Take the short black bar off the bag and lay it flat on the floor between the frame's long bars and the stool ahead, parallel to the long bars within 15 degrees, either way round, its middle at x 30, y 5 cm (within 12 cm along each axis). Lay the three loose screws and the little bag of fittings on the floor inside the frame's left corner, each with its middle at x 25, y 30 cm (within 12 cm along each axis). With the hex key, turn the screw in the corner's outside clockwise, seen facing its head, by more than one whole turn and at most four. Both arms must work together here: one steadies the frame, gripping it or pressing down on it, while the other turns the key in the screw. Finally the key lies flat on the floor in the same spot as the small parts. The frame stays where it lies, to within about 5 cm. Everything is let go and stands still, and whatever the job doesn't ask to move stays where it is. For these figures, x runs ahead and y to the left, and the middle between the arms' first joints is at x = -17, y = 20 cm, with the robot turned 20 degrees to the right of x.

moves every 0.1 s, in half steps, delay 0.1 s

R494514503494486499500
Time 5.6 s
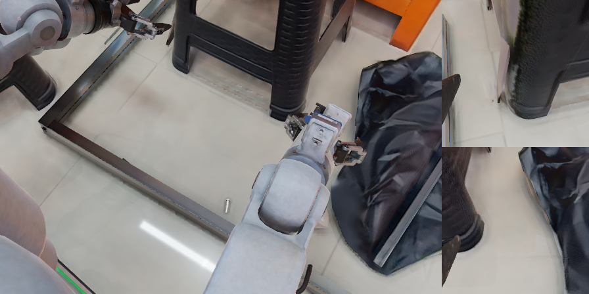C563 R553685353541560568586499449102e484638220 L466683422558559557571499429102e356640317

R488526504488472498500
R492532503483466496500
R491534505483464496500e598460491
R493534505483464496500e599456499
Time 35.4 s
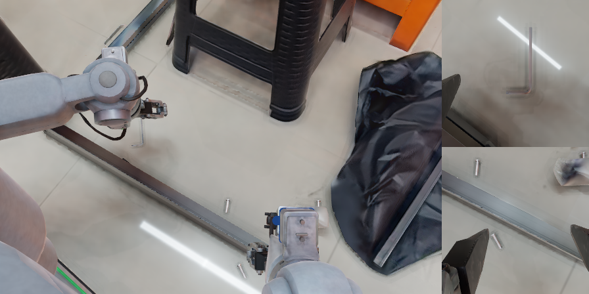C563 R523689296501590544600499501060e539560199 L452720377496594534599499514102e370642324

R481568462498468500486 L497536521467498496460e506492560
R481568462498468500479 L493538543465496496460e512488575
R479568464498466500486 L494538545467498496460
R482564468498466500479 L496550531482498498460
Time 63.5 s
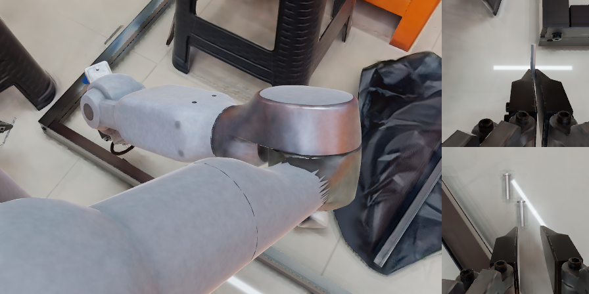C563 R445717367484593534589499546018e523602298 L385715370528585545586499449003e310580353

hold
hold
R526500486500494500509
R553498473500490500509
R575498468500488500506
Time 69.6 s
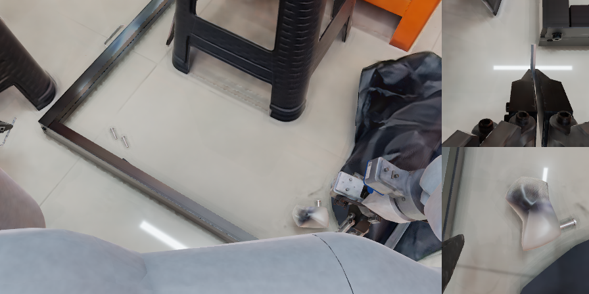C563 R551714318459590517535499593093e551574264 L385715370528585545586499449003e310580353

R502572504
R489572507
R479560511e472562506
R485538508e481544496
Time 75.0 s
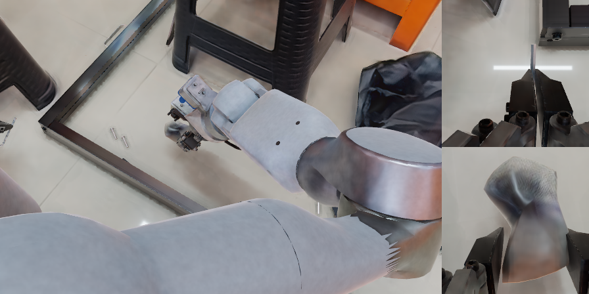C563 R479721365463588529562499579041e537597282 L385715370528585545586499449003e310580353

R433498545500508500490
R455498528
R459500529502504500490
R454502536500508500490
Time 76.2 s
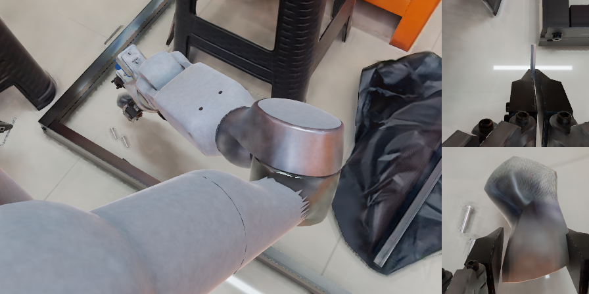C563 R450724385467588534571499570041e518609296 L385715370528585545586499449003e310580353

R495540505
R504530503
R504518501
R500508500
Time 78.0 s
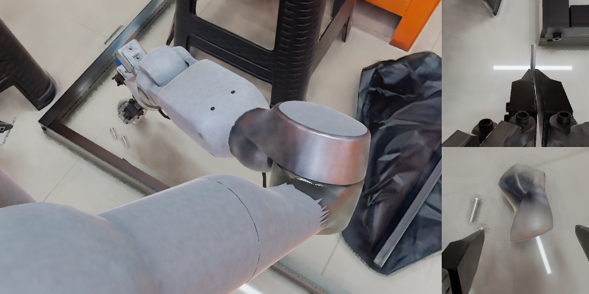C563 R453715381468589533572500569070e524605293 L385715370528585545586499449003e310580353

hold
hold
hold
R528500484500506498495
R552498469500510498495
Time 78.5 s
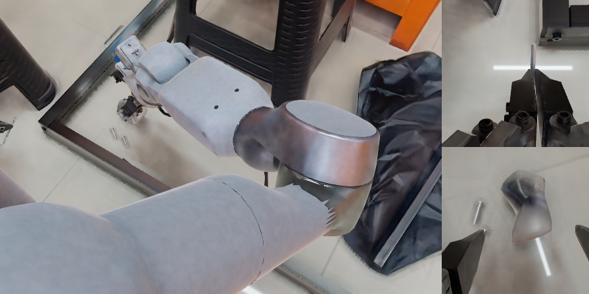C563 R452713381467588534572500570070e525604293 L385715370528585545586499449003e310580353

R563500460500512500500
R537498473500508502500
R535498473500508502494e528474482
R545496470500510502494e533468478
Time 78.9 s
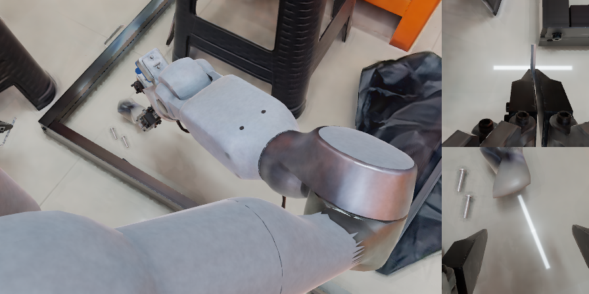C563 R464713375470588536577500564065e533603283 L385715370528585545586499449003e310580353

R570500461499510496500
R543500472500506498500
R535498473500506500495
R546496468500510502495e526476470
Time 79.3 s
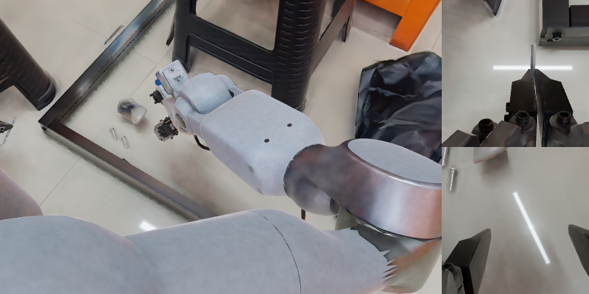C563 R474713368473589538581499559060e538598278 L385715370528585545586499449003e310580353

R566500461500514500500e529470462
R543500474500506498500
R539498473498506500494
R548496470500510502494
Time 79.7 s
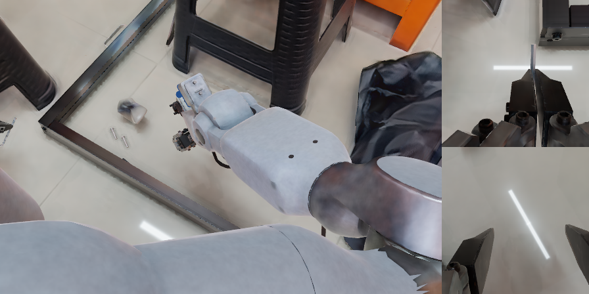C563 R484713362476589539585499553055e543594271 L385715370528585545586499449003e310580353

R566500461500512500500
R539500475500508500500
R537500473500508500494
R548498468500510500494e516476470
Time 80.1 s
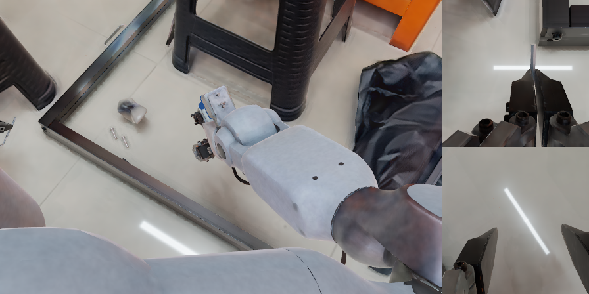C563 R493713357479589540588499548050e546592264 L385715370528585545586499449003e310580353

R565500459498512500500e517474459
R543498474500508500500
R541498475500508500495
R548498470500510500495
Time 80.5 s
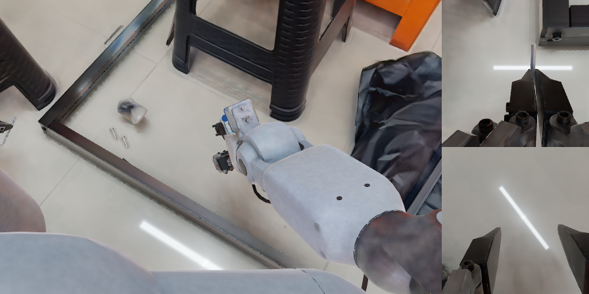C563 R504713350482589541591500541045e548588257 L385715370528585545586499449003e310580353

R564500462500512500500
R539500475500508500500
R539500473498508500494
R548498468500510500494
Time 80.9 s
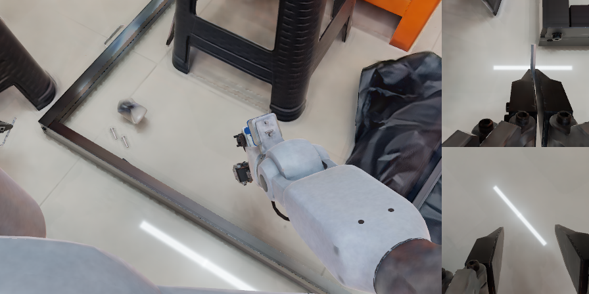C563 R514713344485589543594499535040e550585250 L385715370528585545586499449003e310580353

R568498461500512500500
R541500473500506500500
R543500474500508498494
R552500469500510500494
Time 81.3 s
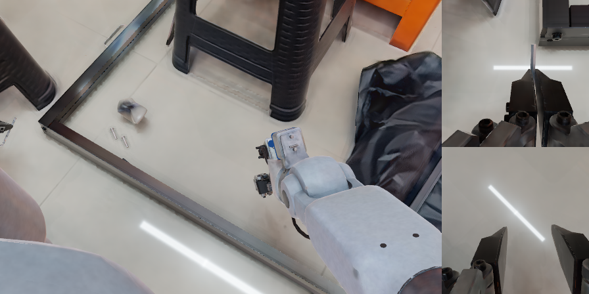C563 R524713337488589543596499528034e551582242 L385715370528585545586499449003e310580353

R565500459498512500500
R545500472498508500500
R543498476500508500495
R550498469500510500495
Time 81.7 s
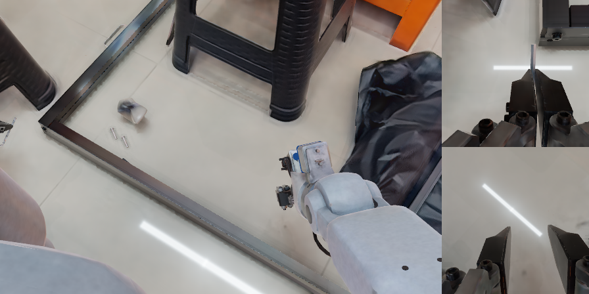C563 R533713331491590543598499522030e551580237 L385715370528585545586499449003e310580353

R569500459500514498500e495496458
R545500474500508500500e494500471
R543504476500508500494
R547504476500510500494
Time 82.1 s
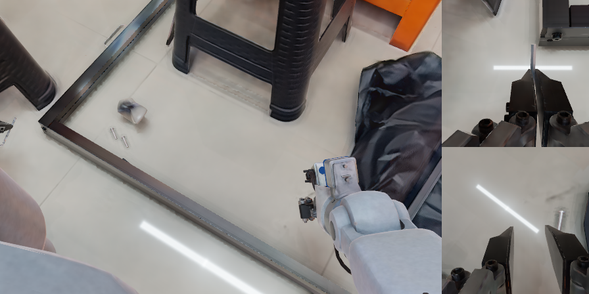C563 R544712325494590544599499515024e550578231 L385715370528585545586499449003e310580353

R554504469500512500500
R534502480500508500500
R517516494
R509524505
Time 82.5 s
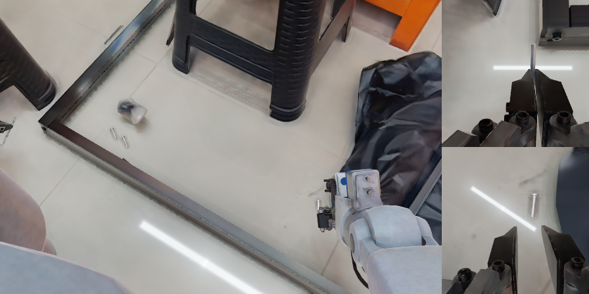C563 R552713320497590544600499509020e550578228 L385715370528585545586499449003e310580353

R507526507
R507522505
R504518503
R504516503500502500500
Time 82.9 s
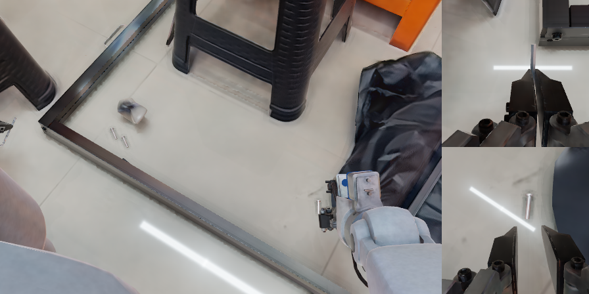C563 R554717322497590544600499508020e550581231 L385715370528585545586499449003e310580353

R502516504
R502516504
R504514503
R502508504
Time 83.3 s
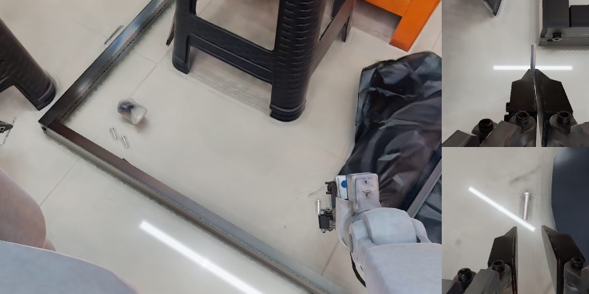C563 R555720322498590544600499508020e549582233 L385715370528585545586499449003e310580353

hold
hold
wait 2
R496528515500510502500
R493554527500520502500
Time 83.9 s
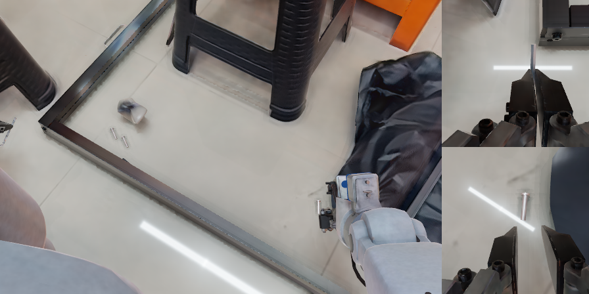C563 R555722323498590544600499506020e549584235 L385715370528585545586499449003e310580353

R491552523500518500500
R498552518498508498500
R505558524
R503544520
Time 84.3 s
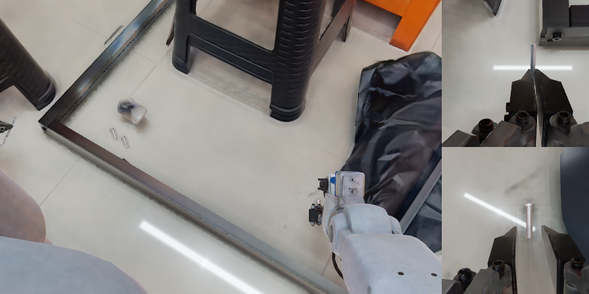C563 R554731327502590544600500497020e547591240 L385715370528585545586499449003e310580353

R507526505
R508512499
R502504502
R500502498500500500480
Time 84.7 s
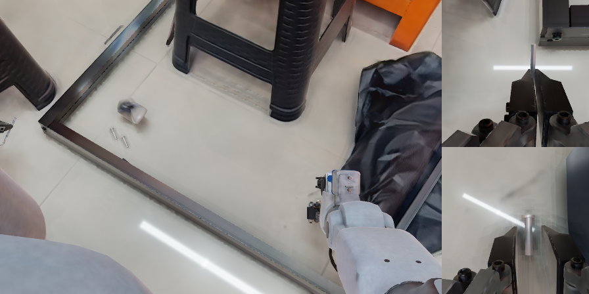C563 R554737331502590544600499497020e545596246 L385715370528585545586499449003e310580353

R498502496500500500480
R500502498500500500489
R500502498500500500493
R500502498500500500493
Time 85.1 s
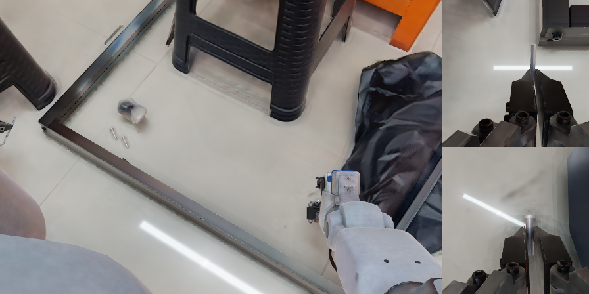C563 R554737331502590544600499497008e545596246 L385715370528585545586499449003e310580353

R500502498500500500493
R500470484
R498440468
R502420467
R495416474e509450428
R494448489e502474453
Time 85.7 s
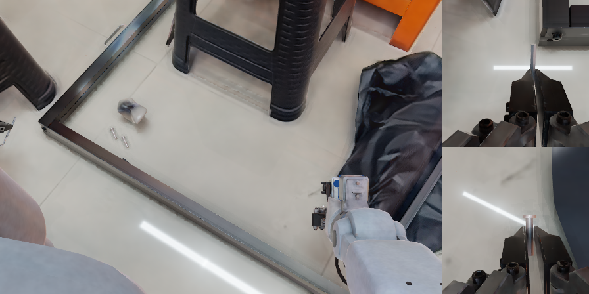C563 R554727323502590543600499496008e548588237 L385715370528585545586499449003e310580353

R497478504
R495496507
R501496506
R501496506
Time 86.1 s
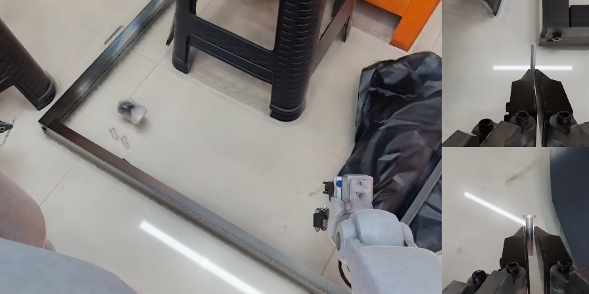C563 R554722322502590544600499497008e548586232 L385715370528585545586499449003e310580353

R501498504
R501498504
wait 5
R471498512500496500493
R445498523500492500493
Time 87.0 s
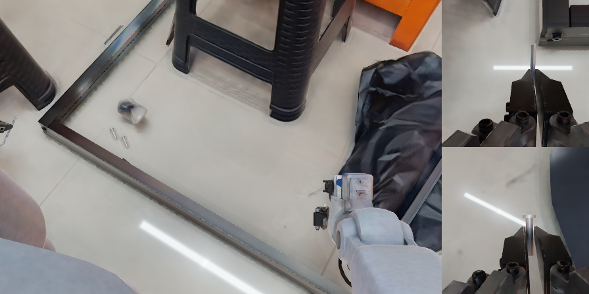C563 R553722323502590544600499497008e548586232 L385715370528585545586499449003e310580353

R423496532500490502493
R450498517500494502493
R452500516500492500493
R444500519500492500493
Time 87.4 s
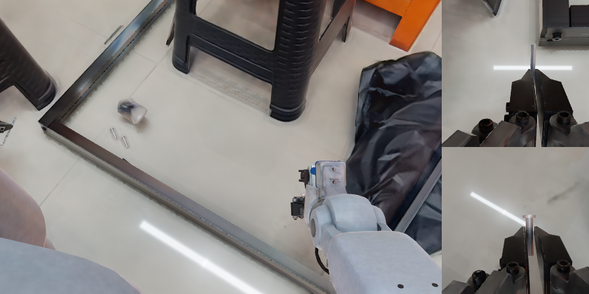C563 R543721328500590544600499502008e548587234 L385715370528585545586499449003e310580353

R423498528500490502493
R449500515500494502493
R449502515500494502493e492520503
R444502517500492500493e491524507
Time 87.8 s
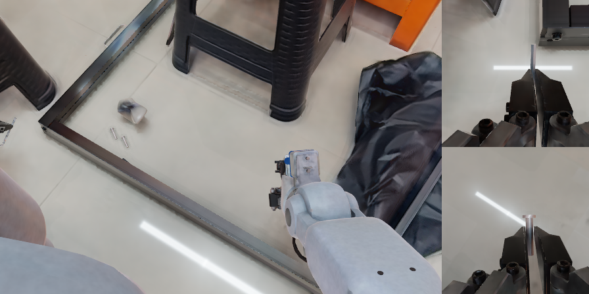C563 R532720333497589545600500507008e548589237 L385715370528585545586499449003e310580353

R423498528500490502493
R450498519500494500493
R452498516500494500493
R444500519500492500493
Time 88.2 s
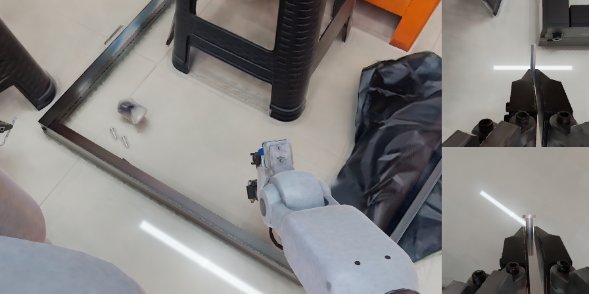C563 R521720337495589545599499513008e546593240 L385715370528585545586499449003e310580353

R425498528500490502493
R451500514500494502493
R451500512500494502493
R442502518500492500493
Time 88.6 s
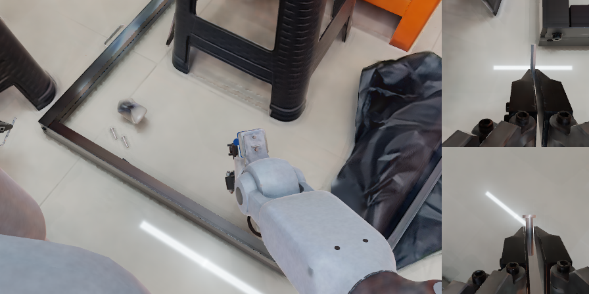C563 R511719342492589545598500518008e545596244 L385715370528585545586499449003e310580353

R423500526500490500493
R449500515500494500493
R453500512500494502493
R444502517498492500493
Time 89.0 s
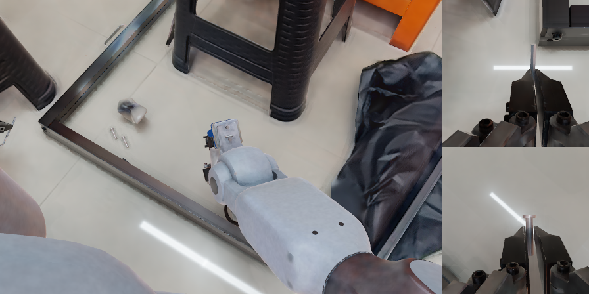C563 R499719347490589545597499523008e543599250 L385715370528585545586499449003e310580353

R427500526498490500493
R449500515500494502493
R453502512500494502493
R446502517500492500493e490506546
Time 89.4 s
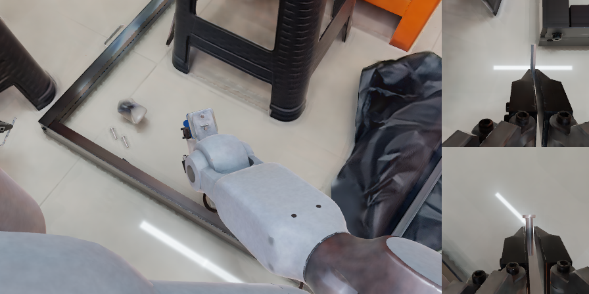C563 R488719351487589544596499528008e541602256 L385715370528585545586499449003e310580353

R427500528500490500493e485508558
R458500518500492500493
R460500515500494500493
R450502519500494498493
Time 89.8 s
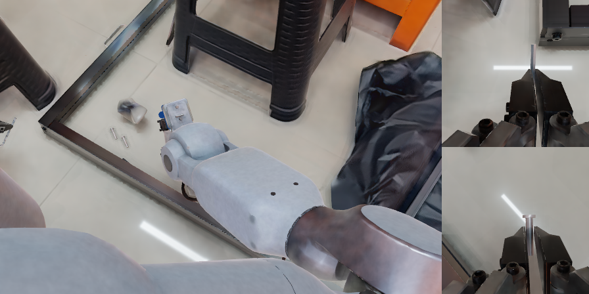C563 R477718356485588544594500534008e539604265 L385715370528585545586499449003e310580353

R425498526500490500493e477508557
R453500514498494502493e488496546
R462502517500494500493
R452504522500492498493
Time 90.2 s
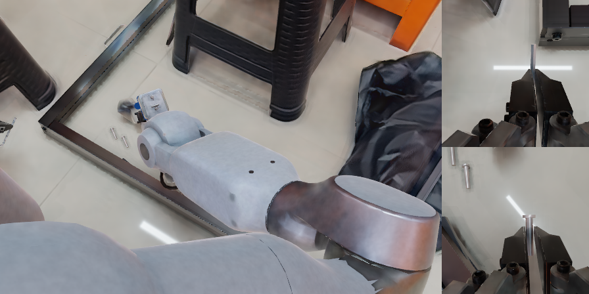C563 R466718360482588543592500538008e535606273 L385715370528585545586499449003e310580353

R427502526500490500493
R436520522500492500493
R444538519500492500493e459514554
R465534511e471502544
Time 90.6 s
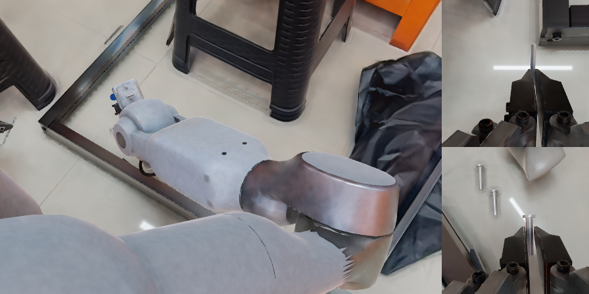C563 R454719366480588543590499544008e529609281 L385715370528585545586499449003e310580353

R490548501
R504568499
R501582494
R501560492
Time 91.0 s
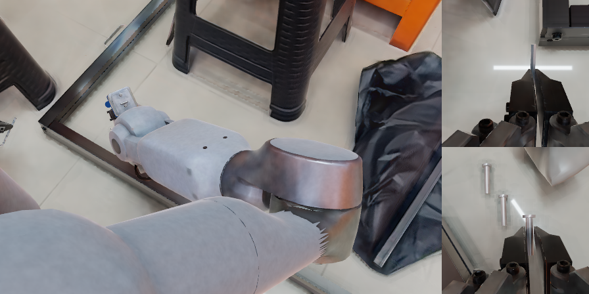C563 R450729368479588543589499546008e523611287 L385715370528585545586499449003e310580353

R505540493
R503520496
R499510494
R498504496498500500514
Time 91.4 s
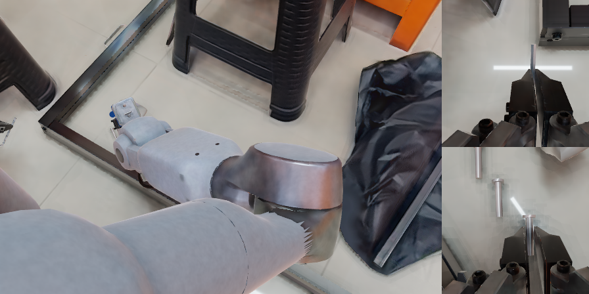C563 R451736367479588543589499545008e520614288 L385715370528585545586499449003e310580353

R498502496498500500511
R499502496500500500509
hold
R501502496
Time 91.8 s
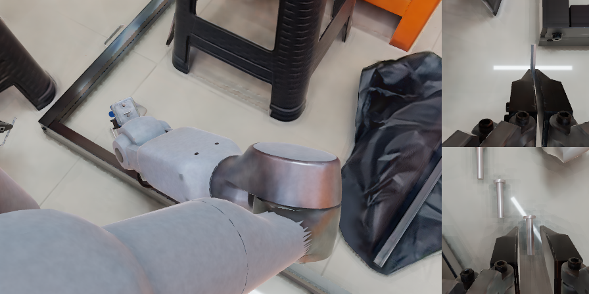C563 R450736367479588542589499546017e520614288 L385715370528585545586499449003e310580353

hold
hold
R506462487
R511424476
R511398478e560460464
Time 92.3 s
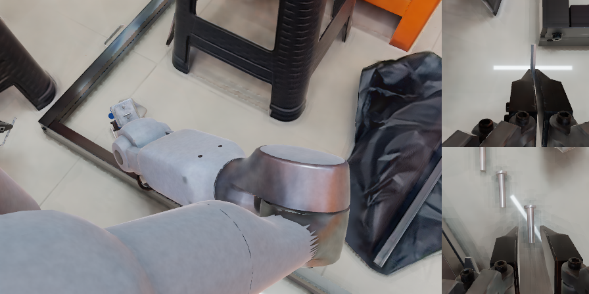C563 R452732364480589542589499545017e523613286 L385715370528585545586499449003e310580353

R507392479e556456467
R500432488
R496472501
R496496501
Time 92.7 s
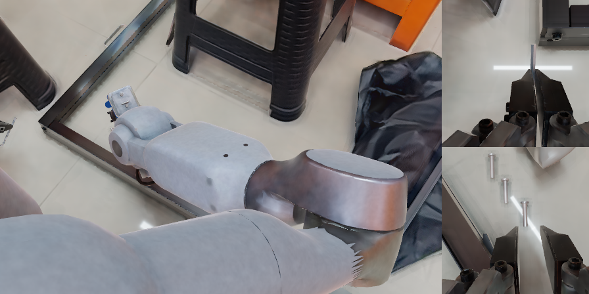C563 R454717361480588542589499545017e532606281 L385715370528585545586499449003e310580353

hold
hold
R529496492500506500505
R558492484500514500505
R576490480500518500500
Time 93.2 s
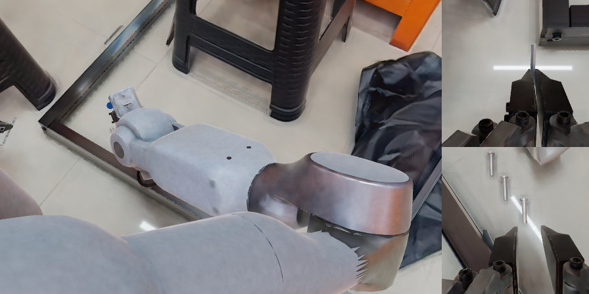C563 R455717360480588542589499545019e532606280 L385715370528585545586499449003e310580353

R545490488500512502500
R543490488502512500505e522478481
R555488487502516500505e525474475
R574492476500516500500
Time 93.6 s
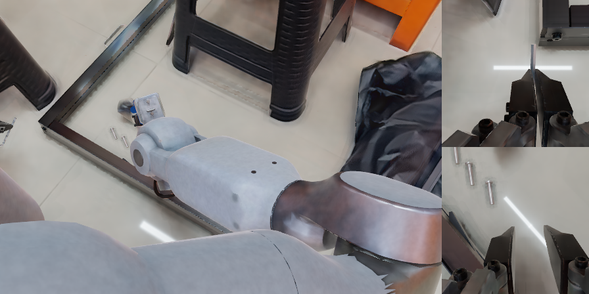C563 R468715356485588545594499533024e538602272 L385715370528585545586499449003e310580353

R549494486500510500500
R545492486500512500505
R555488485502516502505
R574490478502518500500
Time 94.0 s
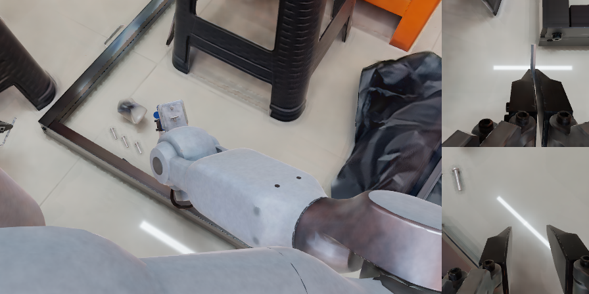C563 R479714352489588546597499524029e542598265 L385715370528585545586499449003e310580353

R547492486500512500500
R545490488500512500505
R557488487502514500500
R576490480502518500500
